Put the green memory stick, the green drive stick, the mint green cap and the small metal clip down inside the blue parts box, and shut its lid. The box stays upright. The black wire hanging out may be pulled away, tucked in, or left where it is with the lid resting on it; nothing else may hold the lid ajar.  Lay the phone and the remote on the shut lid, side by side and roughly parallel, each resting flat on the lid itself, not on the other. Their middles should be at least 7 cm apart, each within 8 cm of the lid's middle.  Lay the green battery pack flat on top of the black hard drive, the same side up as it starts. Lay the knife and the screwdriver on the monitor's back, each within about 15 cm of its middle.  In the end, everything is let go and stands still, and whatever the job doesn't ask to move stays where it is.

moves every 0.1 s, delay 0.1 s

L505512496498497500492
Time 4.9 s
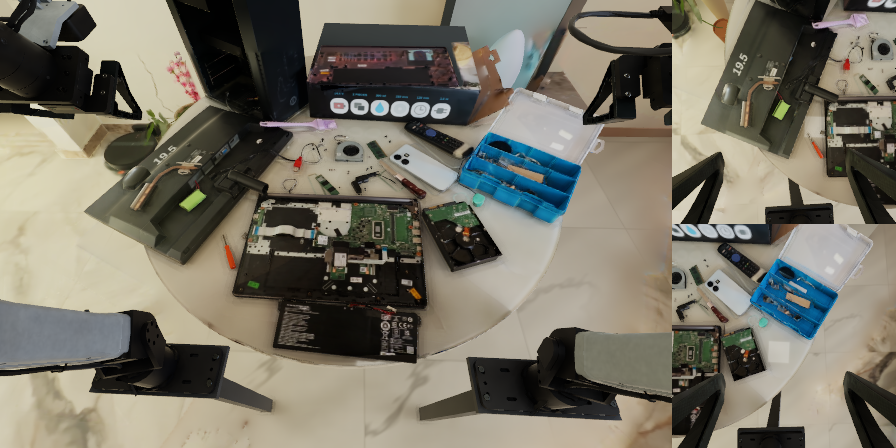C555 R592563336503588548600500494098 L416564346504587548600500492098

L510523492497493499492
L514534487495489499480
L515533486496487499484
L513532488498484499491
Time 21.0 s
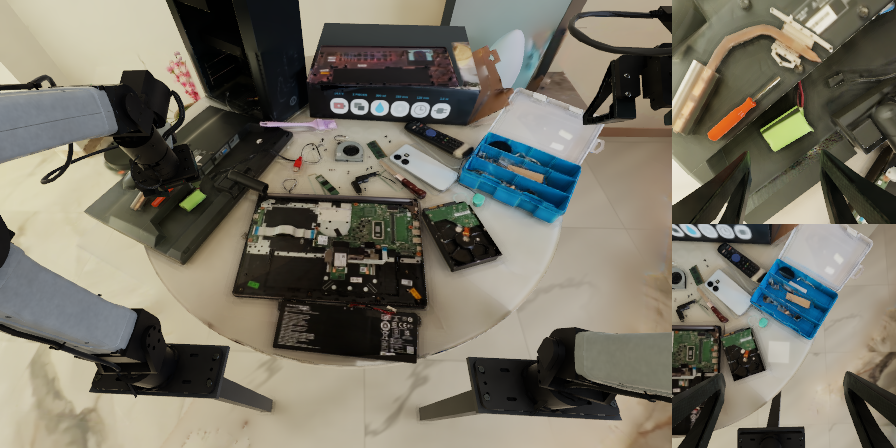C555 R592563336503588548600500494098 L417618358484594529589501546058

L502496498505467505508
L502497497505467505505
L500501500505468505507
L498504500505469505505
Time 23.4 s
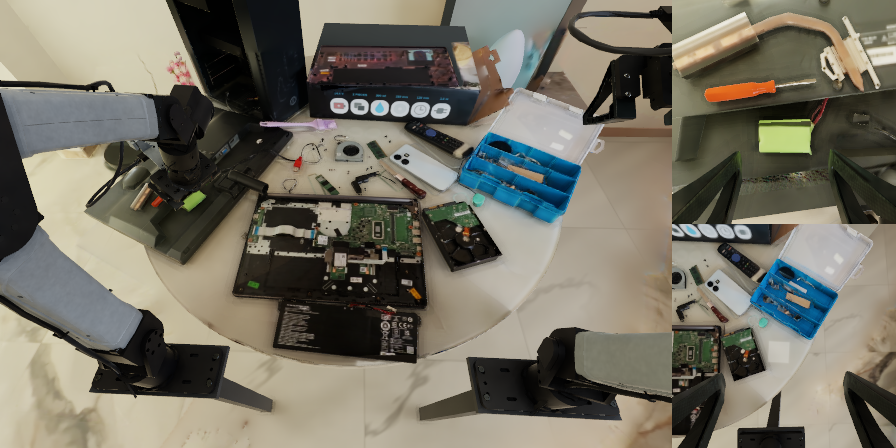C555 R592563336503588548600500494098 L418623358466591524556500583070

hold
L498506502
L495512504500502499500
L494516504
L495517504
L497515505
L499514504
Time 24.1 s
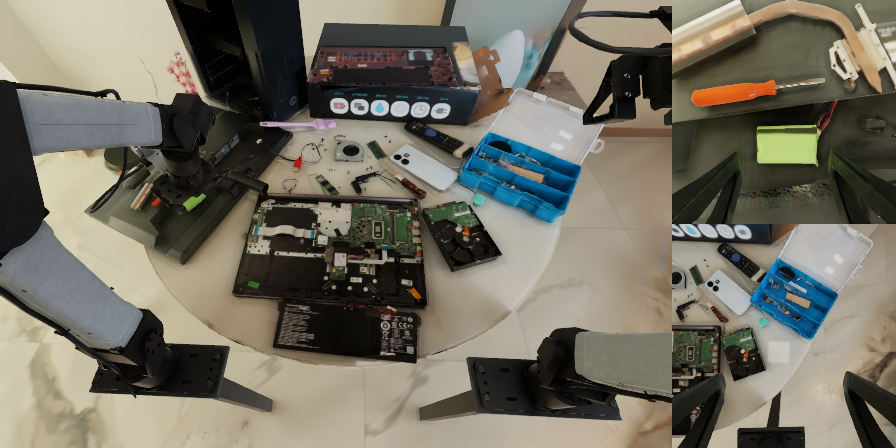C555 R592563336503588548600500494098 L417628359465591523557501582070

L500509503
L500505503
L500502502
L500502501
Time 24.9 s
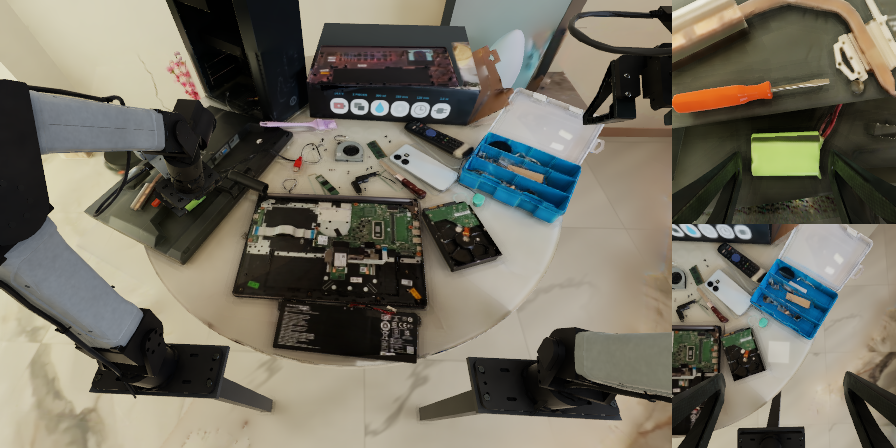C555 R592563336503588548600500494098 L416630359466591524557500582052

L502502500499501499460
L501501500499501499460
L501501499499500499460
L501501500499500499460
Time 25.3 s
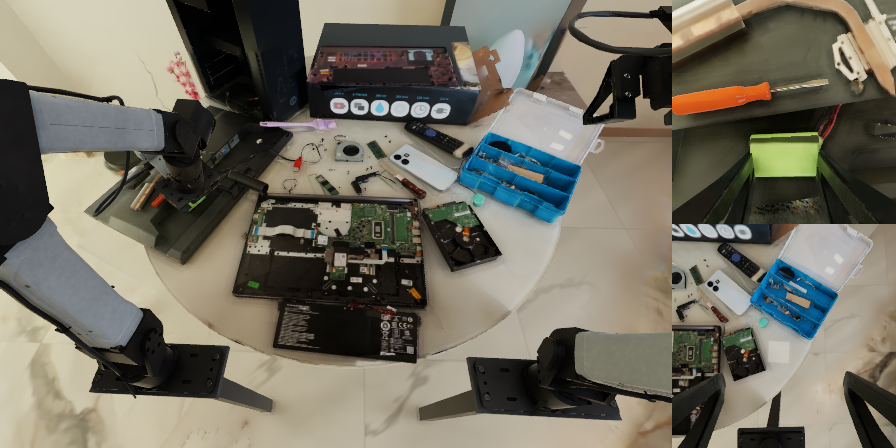C555 R592563336503588548600500494098 L416630359466591524558500581049

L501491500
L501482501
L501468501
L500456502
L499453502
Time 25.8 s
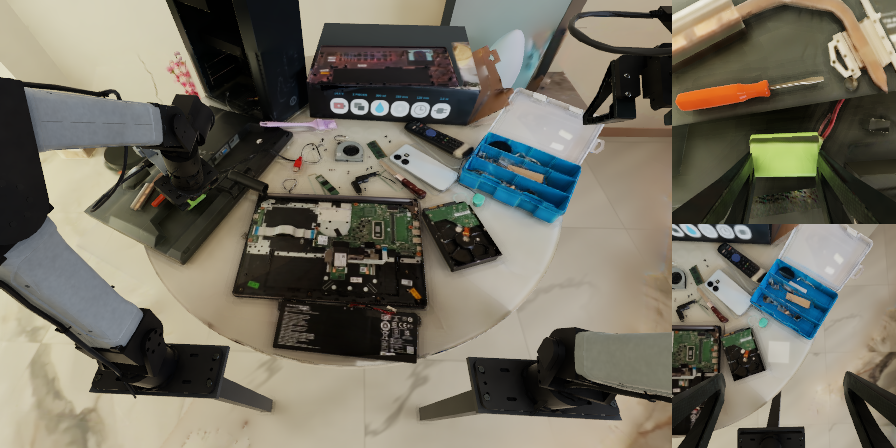C555 R592563336503588548600500494098 L417626360468592522558501581049

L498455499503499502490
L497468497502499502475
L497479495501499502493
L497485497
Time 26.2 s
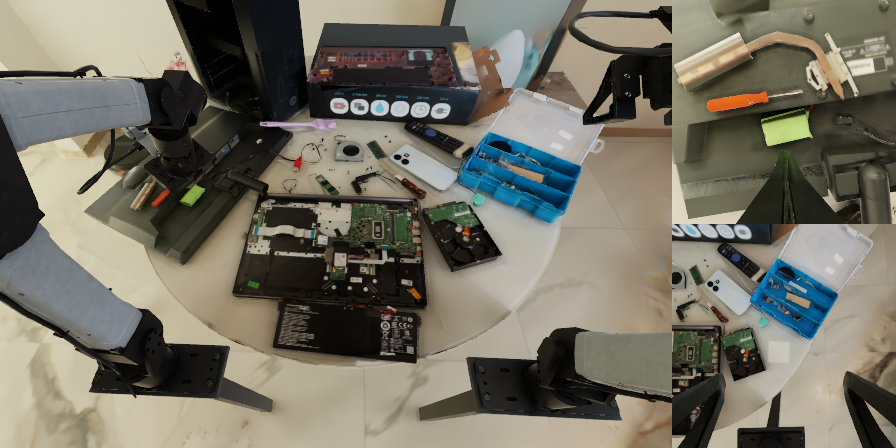C555 R592563336503588548600500494098 L417619360468592522558501581000

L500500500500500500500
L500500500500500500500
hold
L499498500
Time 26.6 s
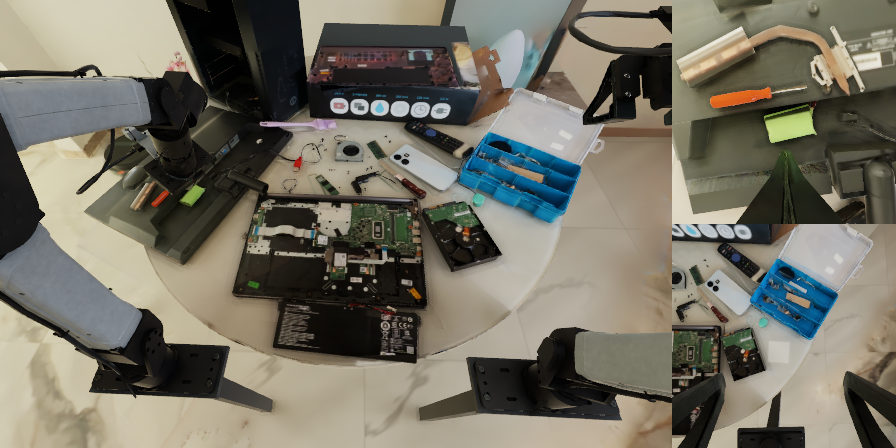C555 R592563336503588548600500494098 L418619359469593521559501581000

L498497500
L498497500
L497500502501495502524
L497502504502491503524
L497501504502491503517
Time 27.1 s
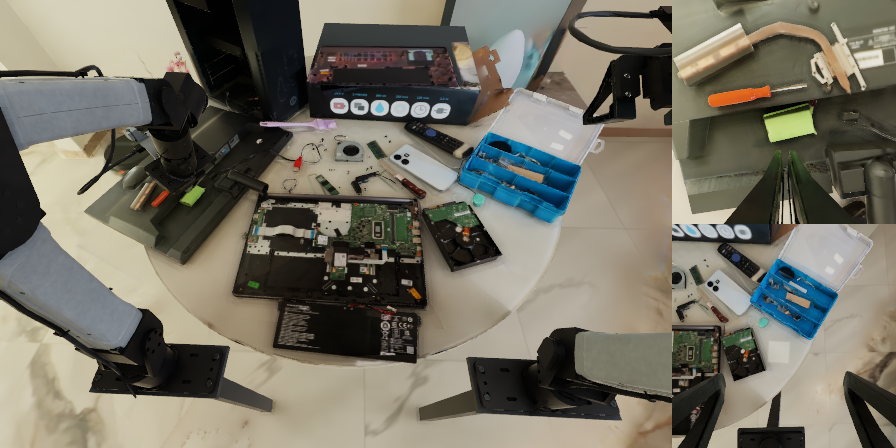C555 R592563336503588548600500494098 L418621359469593519557502582023

L496499506504489503530
L496496509506487504529
L496495510506487504516
L496496511506487505518
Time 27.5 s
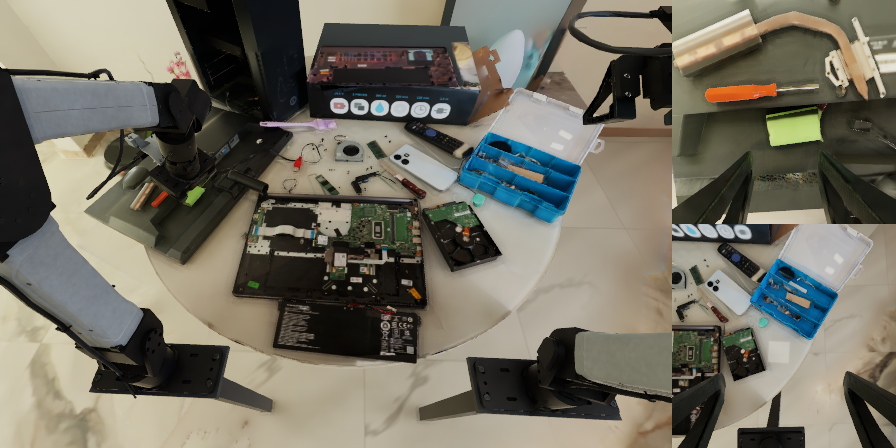C555 R592563336503588548600500494098 L417623360467593516549502587053

L496496510506487505518
L497494508505490504510
L498492506504493504500
L498491505504495504500
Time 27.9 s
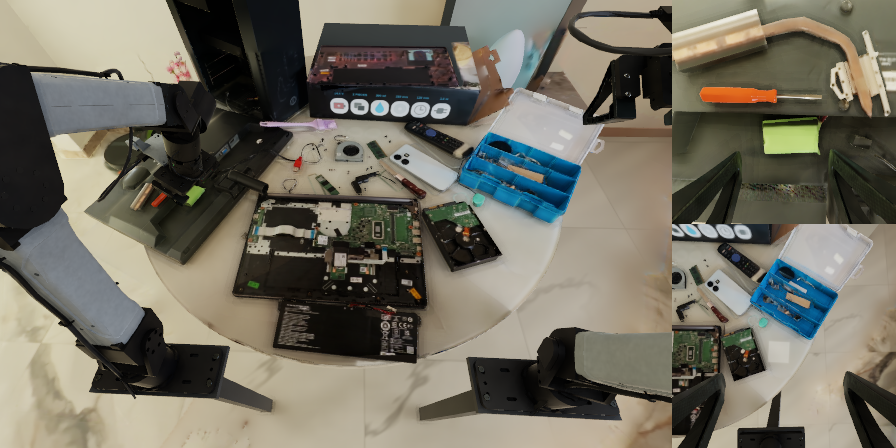C555 R592563336503588548600500494098 L417624361465592515541501591070

L498491504503497504500
L498492503502498504500
L498492503502498503500
L498493502502498503500
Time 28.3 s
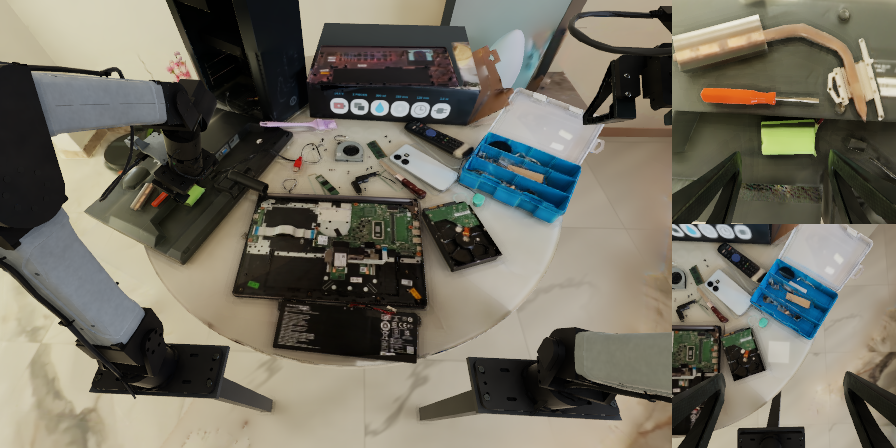C555 R592563336503588548600500494098 L417623362463591516540500592070

L498496501
L499498499
hold
hold
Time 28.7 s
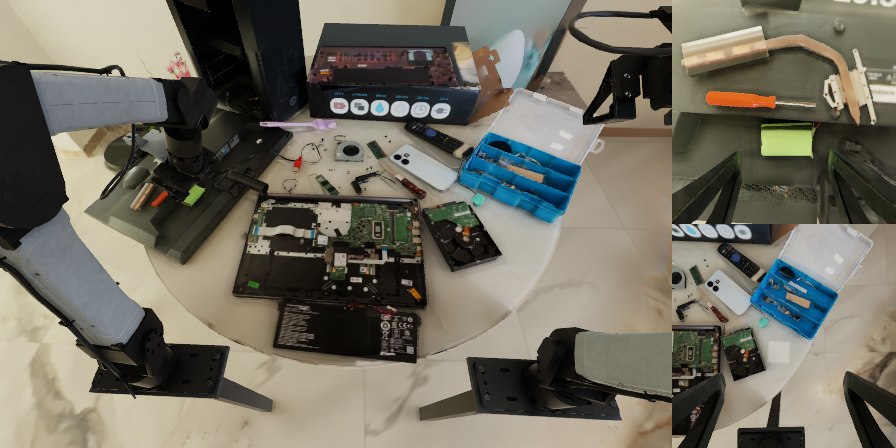C555 R592563336503588548600500494098 L416622362461591516538500592070

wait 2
L499506502500501499500
L497512504500502498500
L496517505
L498522504499503498500
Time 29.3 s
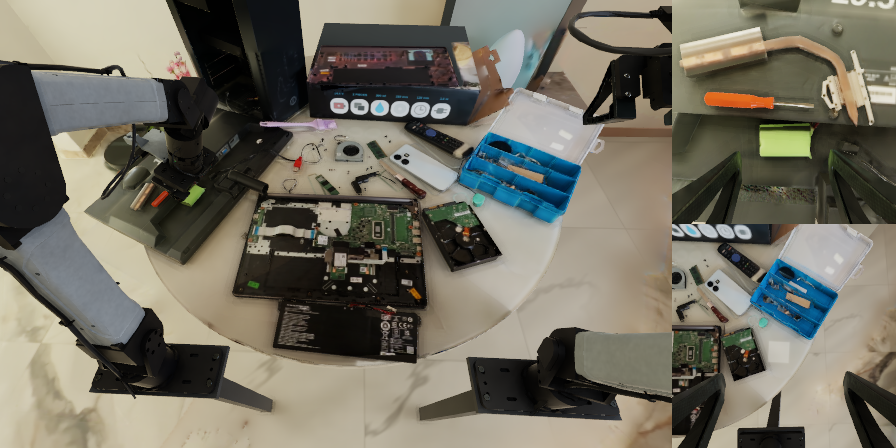C555 R592563336503588548600500494098 L416623363461590518539499592070

L497524500498502498500
L498523499499502498500
L499517499499502498500
L500513499
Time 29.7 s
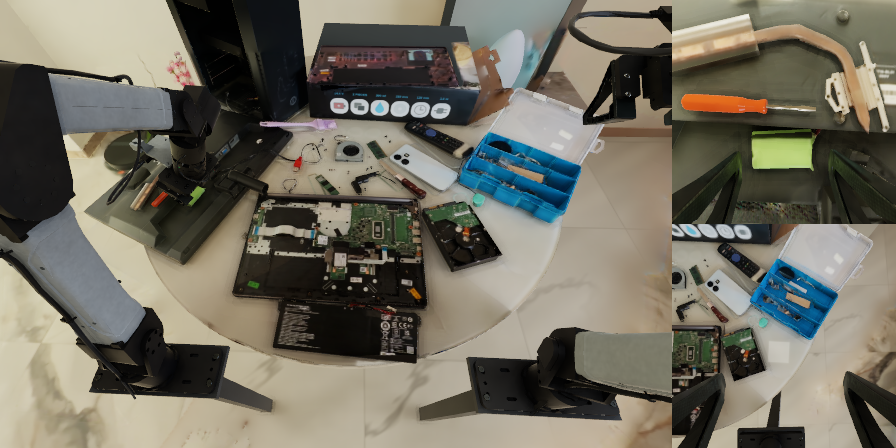C555 R592563336503588548600500494098 L416628363461590518540499592070

L500510499
L499509498499501498500
L499509497498501498500
L499509496498501498500
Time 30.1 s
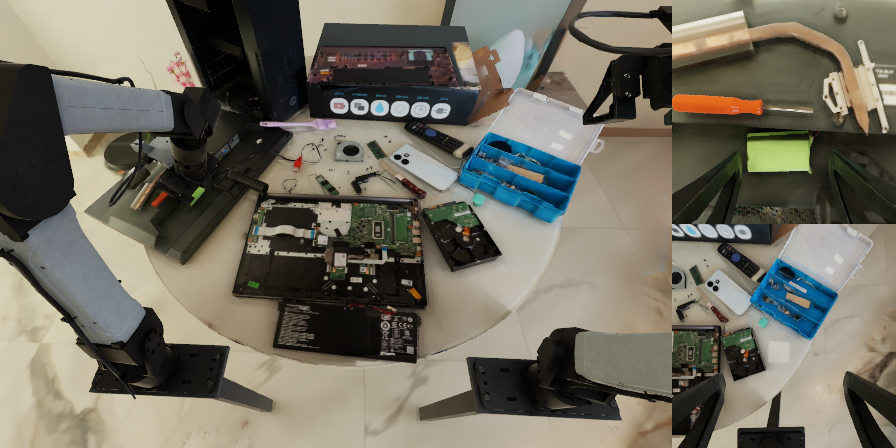C555 R592563336503588548600500494098 L416628364461590519540498592070

L500508497498501498460
L500505498499501498460
L501502500499501499460
L501502499499500499460
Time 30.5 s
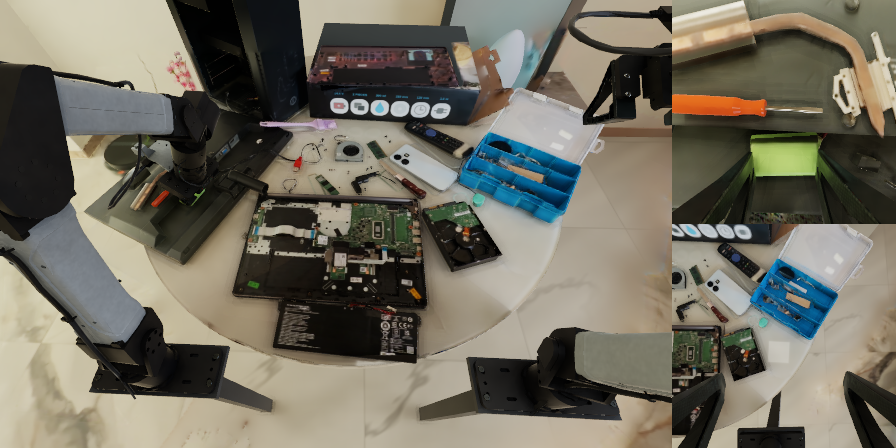C555 R592563336503588548600500494098 L415630363462591518541499591049

L501502499499500499460
L501502499500500499460
L503494498
L506487497
L506472497
L505458497
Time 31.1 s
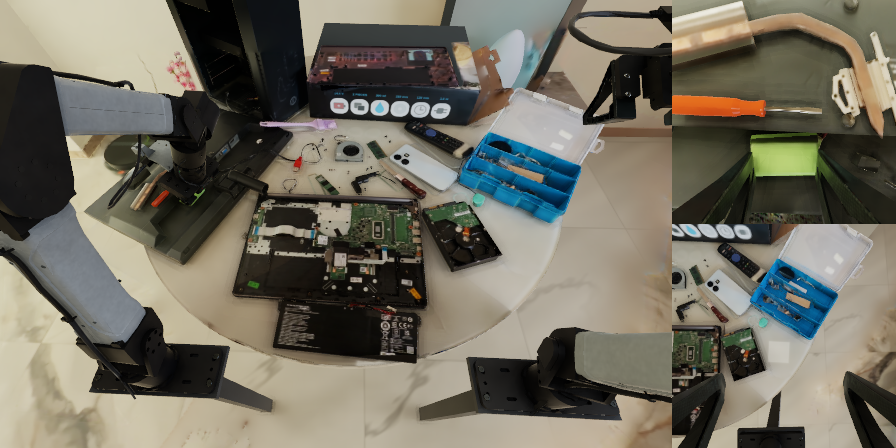C555 R592563336503588548600500494098 L416629363463591516541501591049

L503451500
L502449501
L501462498
L501474496
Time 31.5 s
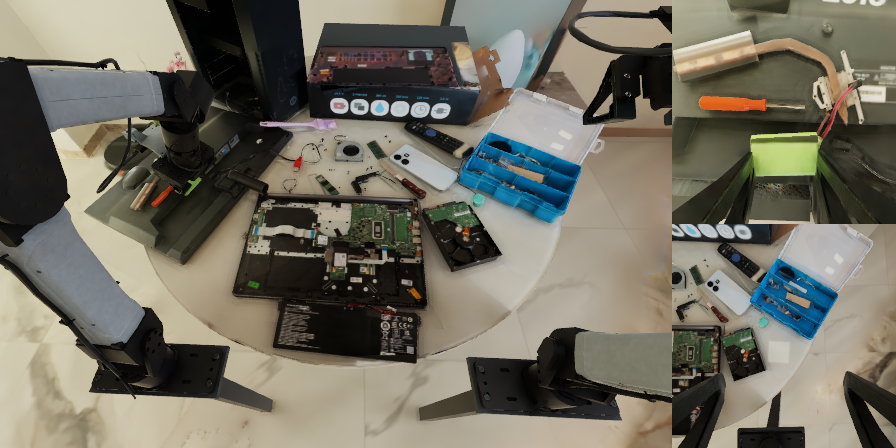C555 R592563336503588548600500494098 L416619364464592517541500591049

L500482496
L501483499
L501483501503499501490
L501483502504500501490
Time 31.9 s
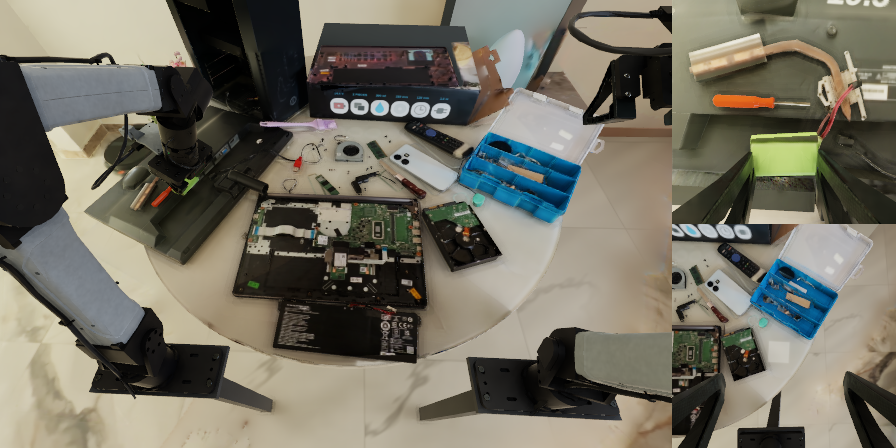C555 R592563336503588548600500494098 L416619362464592514541502591049

L500484503504499501490
L500488502503499501490
L499494501
L499499500
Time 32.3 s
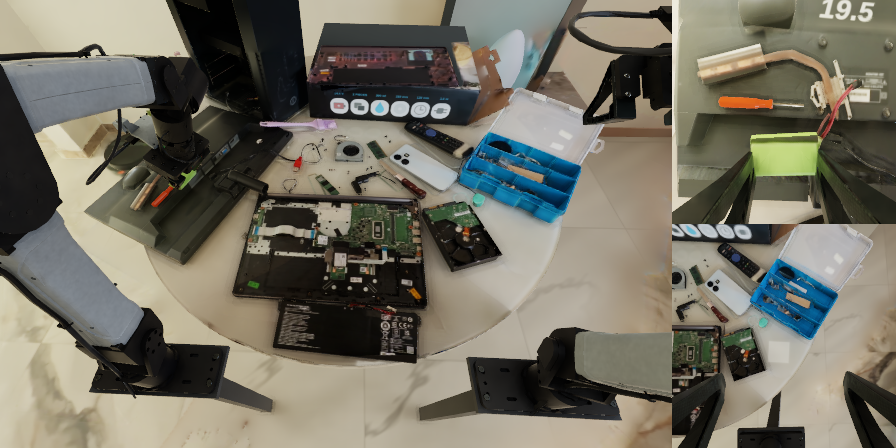C555 R592563336503588548600500494098 L416615363464592517540499591049

hold
hold
hold
hold
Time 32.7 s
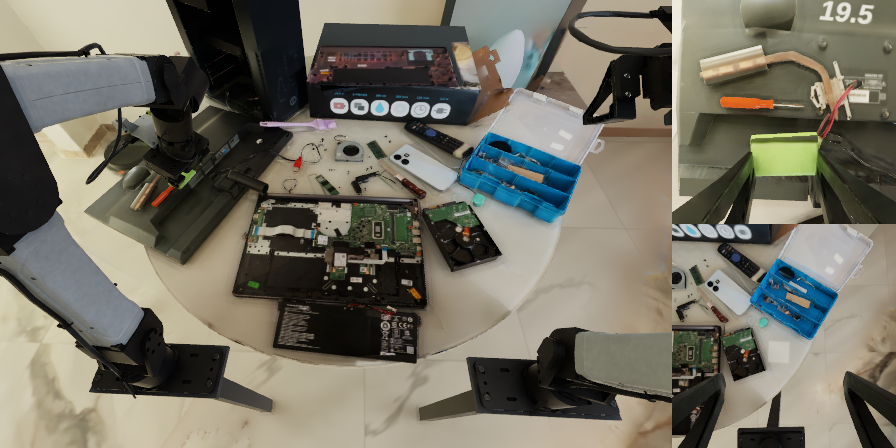C555 R592563336503588548600500494098 L416615363463591517540500592049

hold
hold
L510499499500505500490
L521496497500509500490
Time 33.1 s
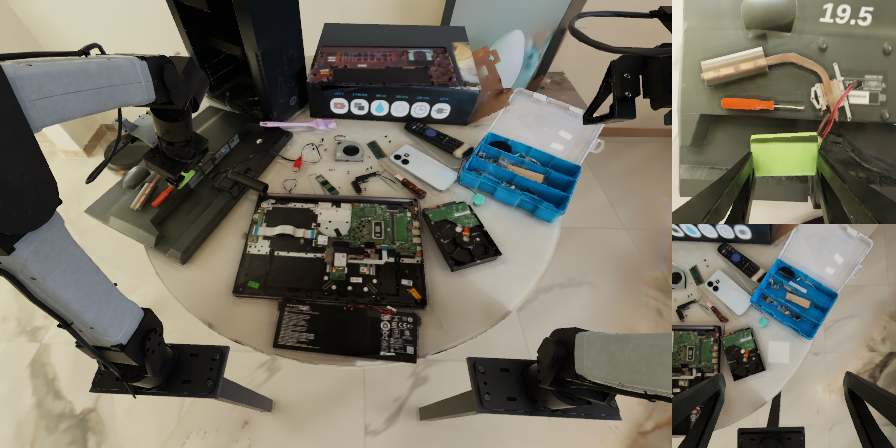C555 R592563336503588548600500494098 L416614363463591517540500591049

L534494495500515500490
L540492492500519500490
L532495491499517500490
L531498490499517500490
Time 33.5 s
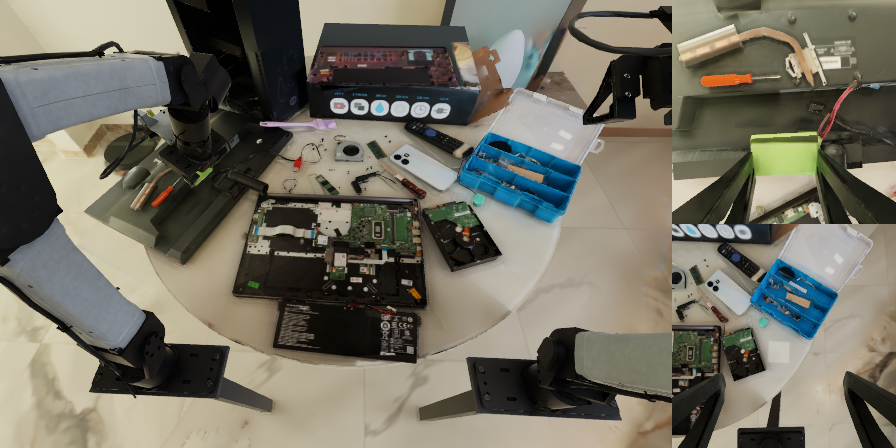C555 R592563336503588548600500494098 L429611362467591525555497583049

L534501490498519501490
L530502491498517500490
L535501493499519500490
L537502493500520500490
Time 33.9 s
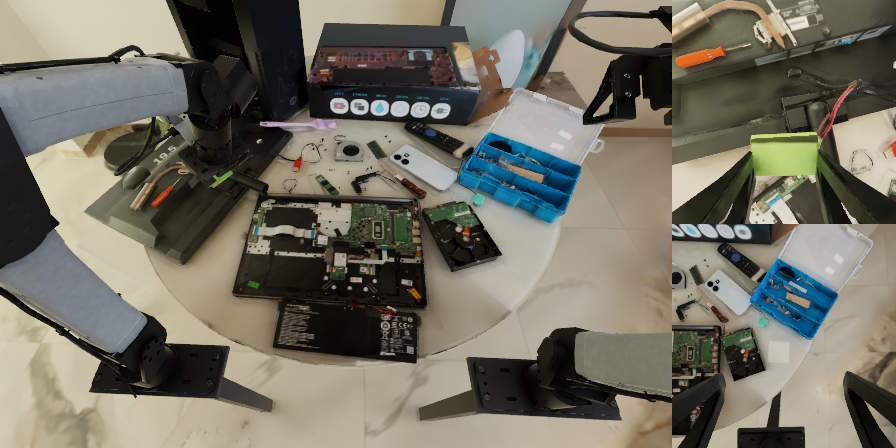C555 R592563336503588548600500494098 L440611359470591530569499573049

L532502495500517499490
L535502494500518499490
L538502495501520499490
L534502496501518498490
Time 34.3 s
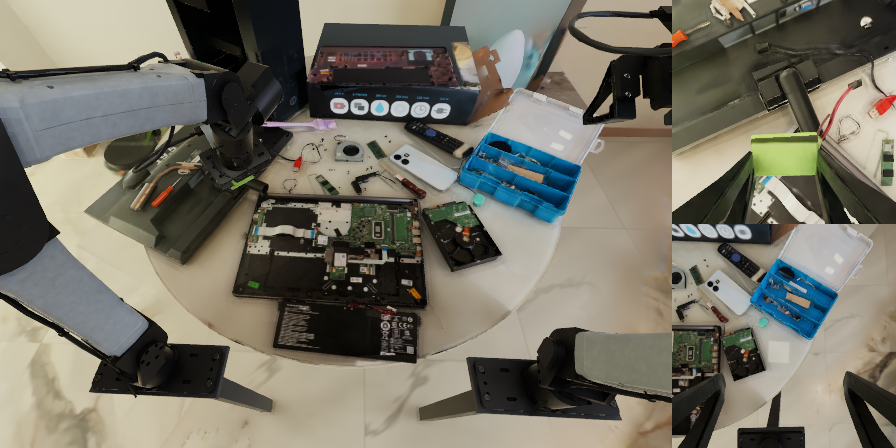C555 R592563336503588548600500494098 L450611357475590535580499560049

L538502495500519498490
L540502495500520498490
L536502496500518498490
L540502496500519498490
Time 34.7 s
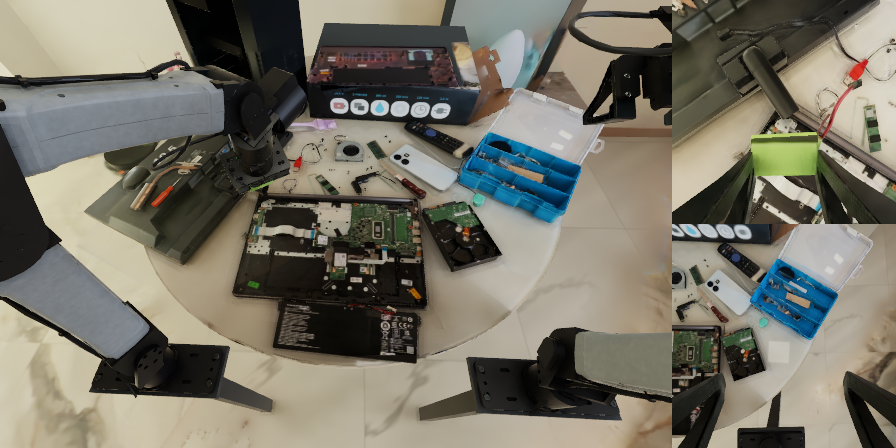C555 R592563336503588548600500494098 L461611355481590539590500544049

L544502497500521498490
L540503499500519498490
L544504499500520498490
L546505499499521498490
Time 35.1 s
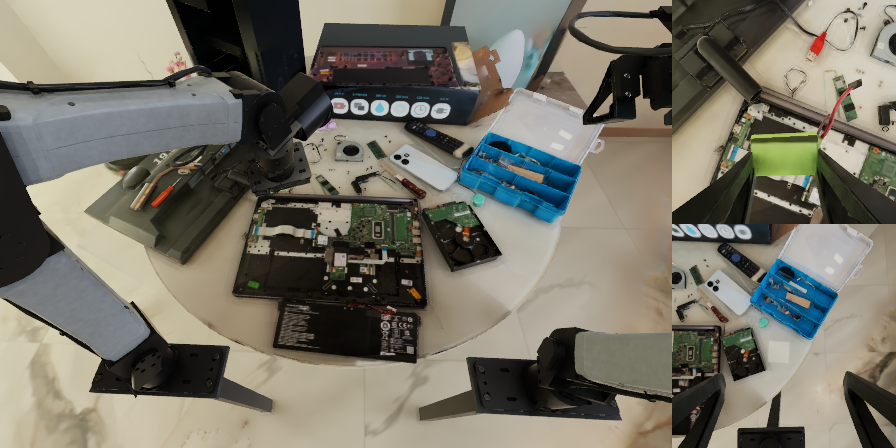C555 R592563336503588548600500494098 L472610352489589543596499527049

L542505499499519498490
L545504498499520497490
L547504497499521498490
L543504499500519498490
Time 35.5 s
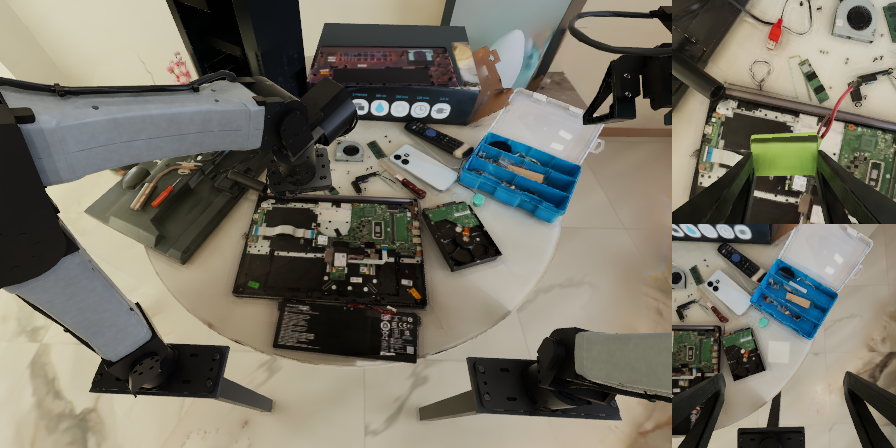C555 R592563336503588548600500494098 L483610351496589545600499509049

L546505498500521498490
L547505497500522498490
L543504498499519498490
L547504497499521497490
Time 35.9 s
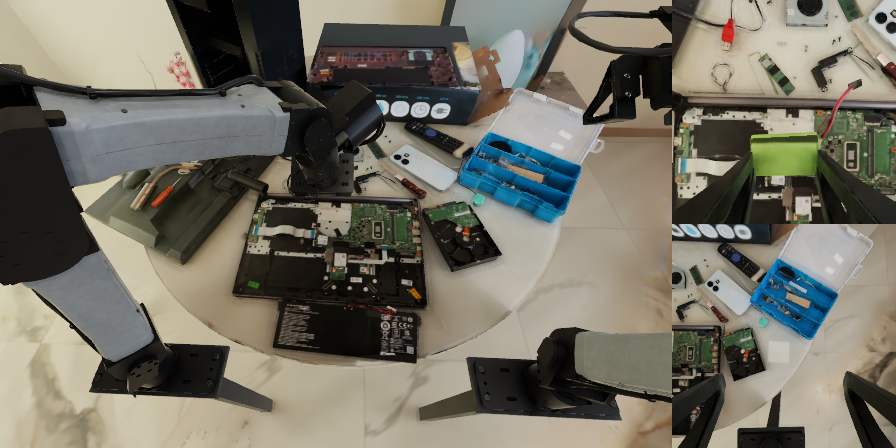C555 R592563336503588548600500494098 L496610349505589545600500491049

L549504496499522498490
L544505497500520498490
L547505496500521498490
L548505495500523498490
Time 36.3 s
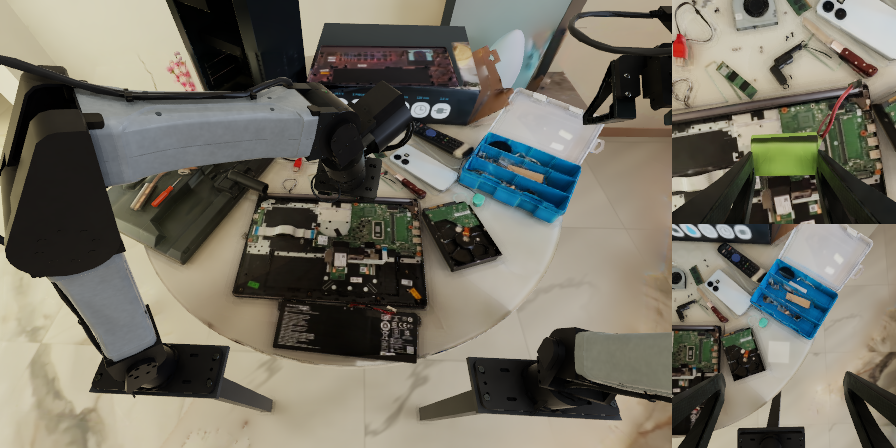C555 R592563336503588548600500494098 L507610347512589544596500473049

L545504497499520497490
L548504495499522497490
L550504494499523498490
L545505495500521498490
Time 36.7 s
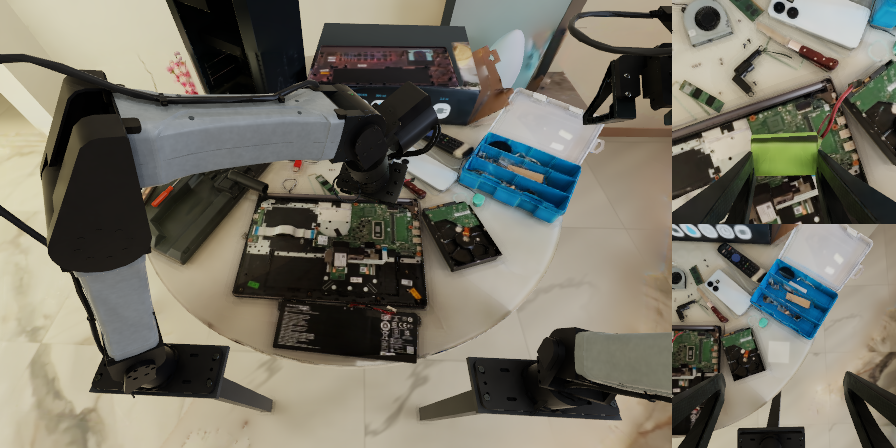C555 R592563336503588548600500494098 L519609346521588542590499457049

L546506492499522498490
L546507491499523499490
L543505494499521498490
L545506491499522499490
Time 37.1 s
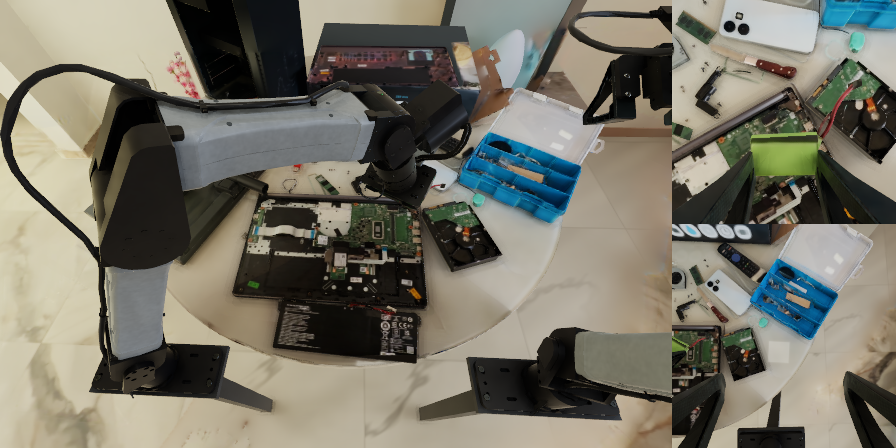C555 R592563336503588548600500494098 L532609345529588539581499441049

L546507490499524500490
L542507491499521499490
L543511489498523500490
L543513488498524501490
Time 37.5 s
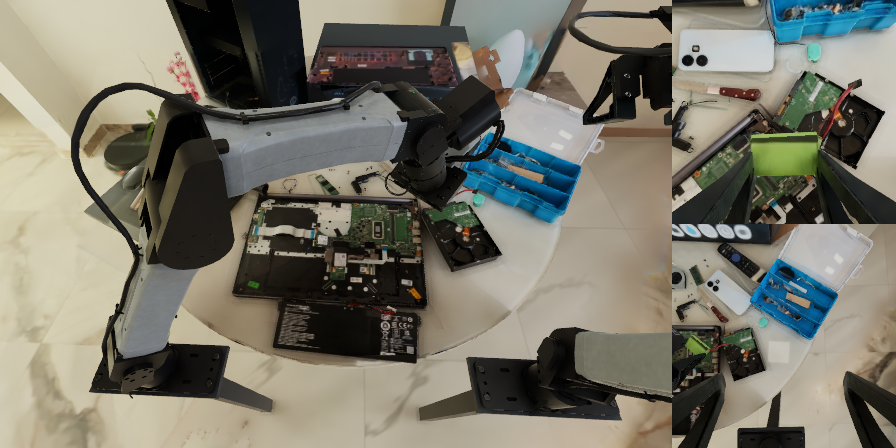C555 R592563336503588548600500494098 L544609343535587534569500427049

L537512491498520500490
L529523489497518502490
L522532489495516504490
L519528493496512503490
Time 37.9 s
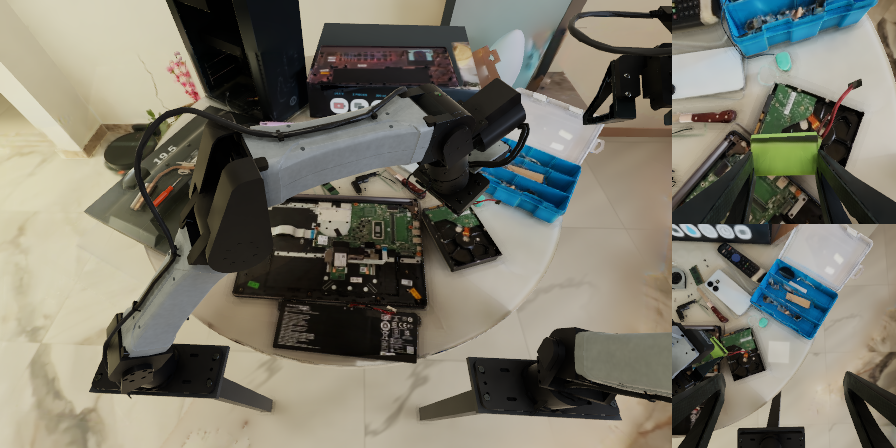C555 R592563336503588548600500494098 L553611342539588529557502418049

L513532494495509503490
L507531493495507503490
L507528495496505502490
L509524496496505501490
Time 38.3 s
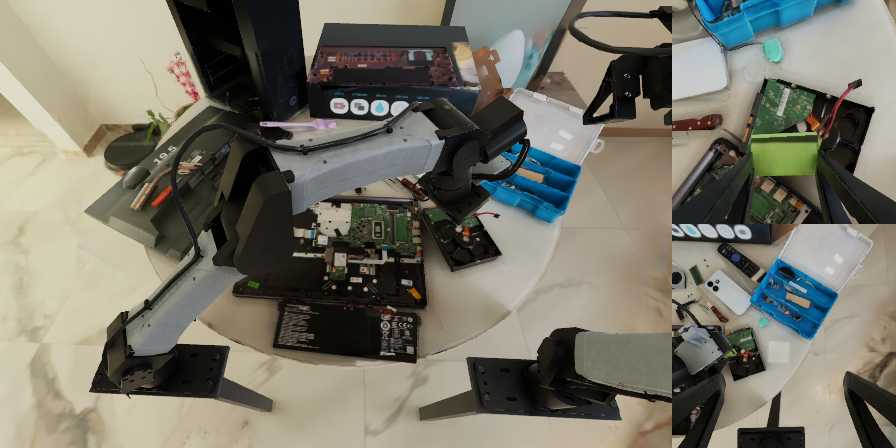C555 R592563336503588548600500494098 L554618341535590525554502416049

L509524496497504500490
L509522496497504500490
L508521496497504499490
L508522496497504499490
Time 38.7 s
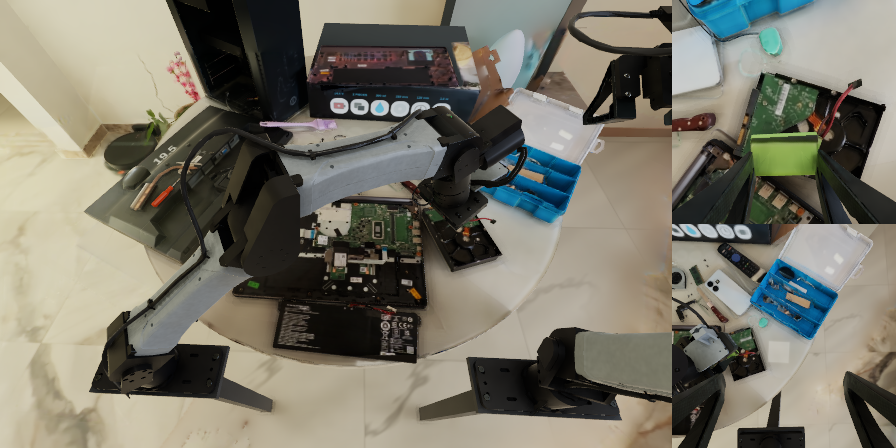C555 R592563336503588548600500494098 L554621341533591524554503416049

L508524497497504499490
L508524497497504499490
L509525497497504499490
L508524497497504499490
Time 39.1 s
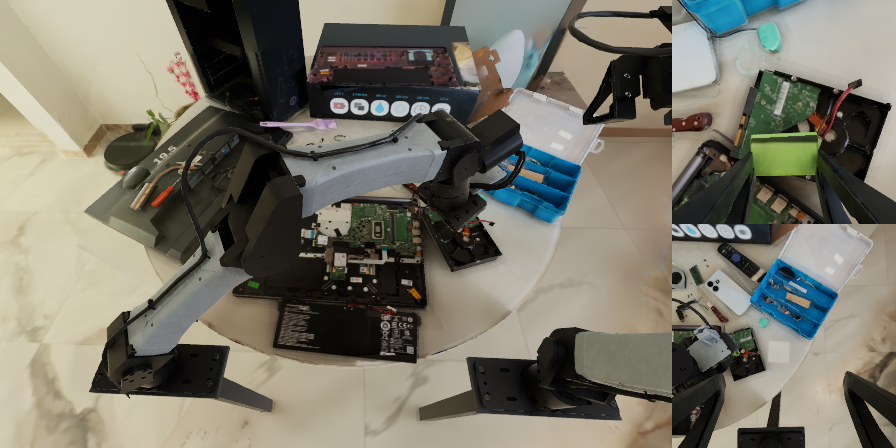C555 R592563336503588548600500494098 L554623341533591524554503416049

L508522497497504499490
L507519497497504498490
L508517497497504498490
L508516497497504498490
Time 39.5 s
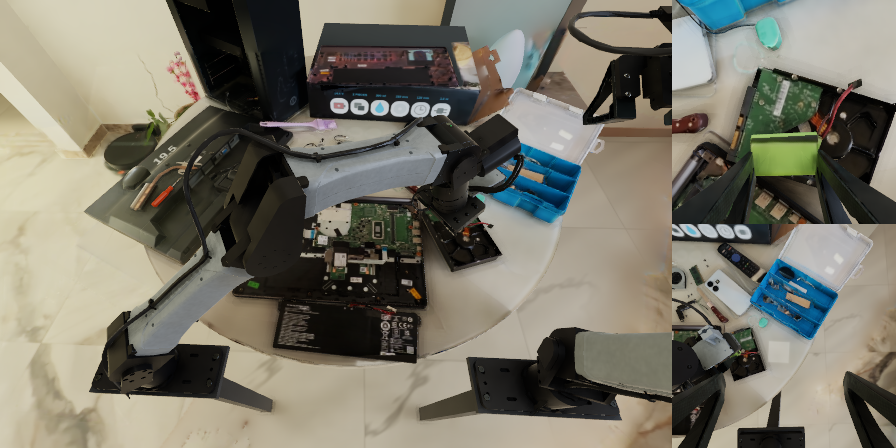C555 R592563336503588548600500494098 L554625341532592524554503416049

L508512497498504498490
L507512498498503498490
L504510498
L502506499
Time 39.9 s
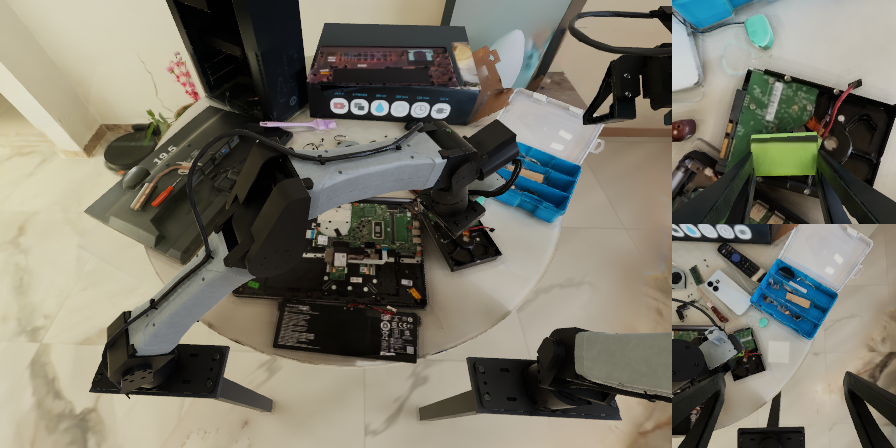C555 R592563336503588548600500494098 L556628340535591521551500414049

L501503499
hold
hold
hold
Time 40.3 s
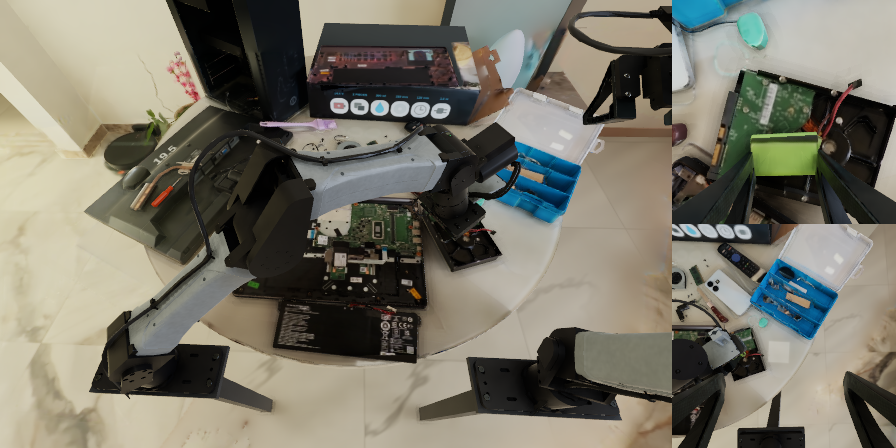C555 R592563336503588548600500494098 L557628340536591520551499414049

hold
L498501500500500501516
L498501500500500501516
L498501500500500501515
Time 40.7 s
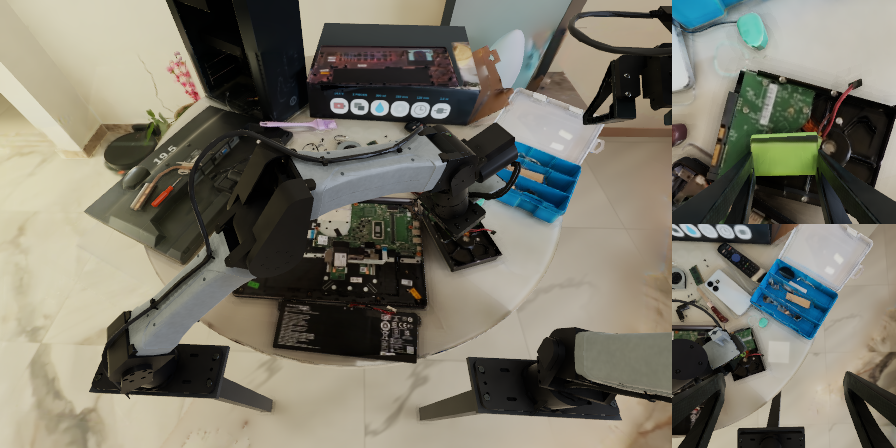C555 R592563336503588548600500494098 L557628340536591520551499414063

hold
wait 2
L499490500
L499480500
L499465500501500497500
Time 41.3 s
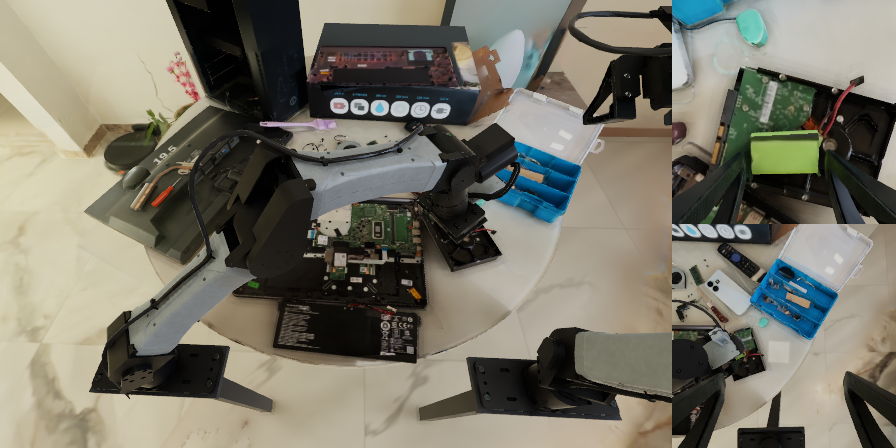C555 R592563336503588548600500494098 L556628339535592520550500414064

L498454501502499493500
L497460500501499494500
L490453504498497487500
L486450508494495480500
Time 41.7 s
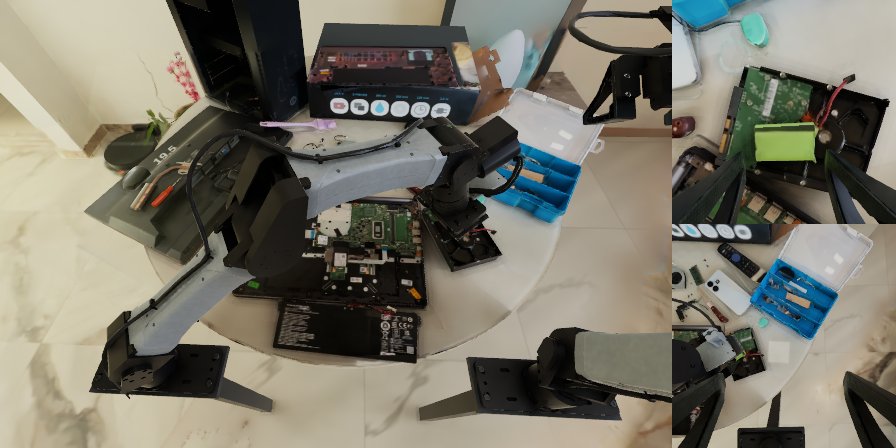C555 R592563336503588548600500494098 L555624338535592519550499413064

L478452513490492476500
L483451522490489471500
L487456522489489469500
L489461517488490469500
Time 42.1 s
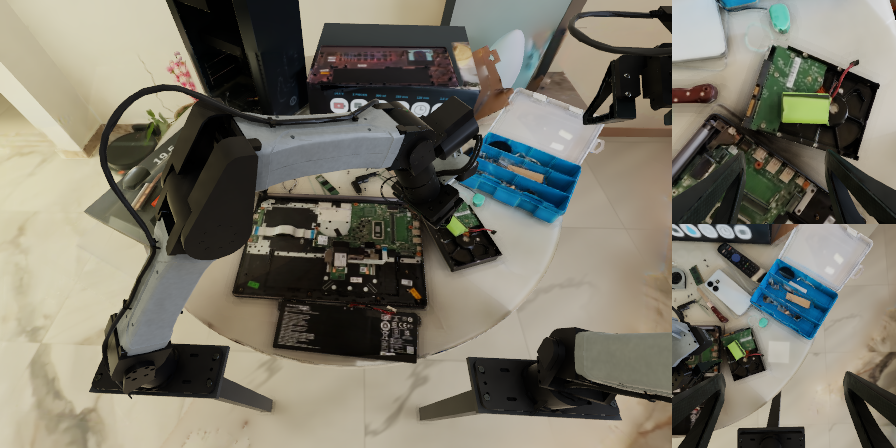C555 R592563336503588548600500494098 L542620342547588512557480420064

L490463513487491469500
L490461513488492469500
L490458515488492469500
L489457516488492469500
